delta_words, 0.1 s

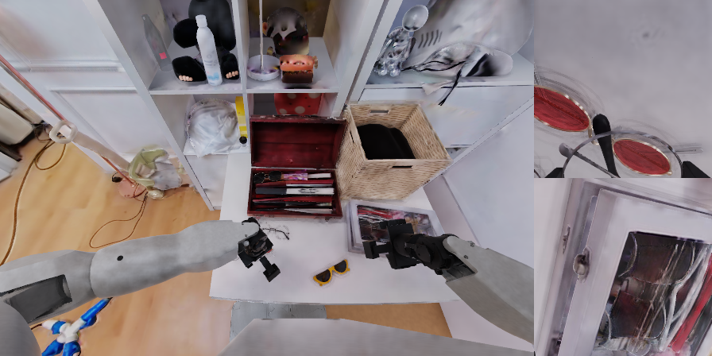R 362 627 166, 2 94 34, -14 -33 93, 80. L -42 720 150, -1 100 0, -79 -1 -61, 51. Base. Head 0 58. Camera 804, 0 85 53, 100 0 0

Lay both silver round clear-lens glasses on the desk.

R right 0 tipaway 0 close 1 L left 7 near 20 tipaway 1 tipright 1 close 5 B500500500
